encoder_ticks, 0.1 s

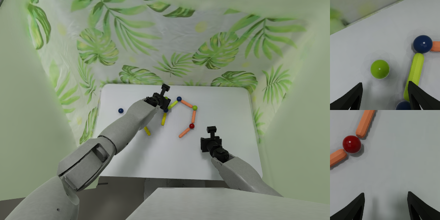R joints 16 -28 34 91 -39 -20 -27, 370 -164 65, 60 6 -79, 10 -100 0, 54. L joints 23 21 -54 -57 36 23 1, 616 78 65, 52 -31 -79, -51 -86 0, 58. Torso joints -50. Base. Head 0 66. Camera 159 63 984, 39 1 -92, 0 -100 -1
2227,1725,2436,3089,1604,1825,1739,54,2315,2287,1431,1398,2455,2310,2054,58,-50,0,0,2048,2049,2800

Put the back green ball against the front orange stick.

2227,1725,2436,3089,1604,1825,1739,55,2322,2285,1433,1410,2455,2309,2060,59,-50,0,0,2048,2048,2801
